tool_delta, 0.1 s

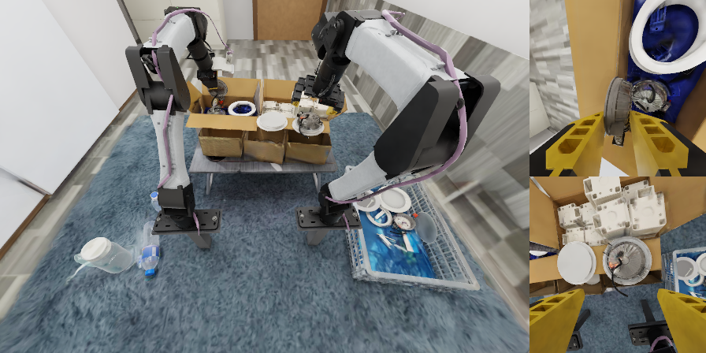R 161 311 526, -2 91 42, 97 12 -21, 94. L -200 342 754, 13 89 44, 5 43 -90, 29. Camera 799, 1 79 61, 100 -2 0

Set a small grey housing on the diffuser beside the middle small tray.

R504491497507518490501 L525519439504507489471
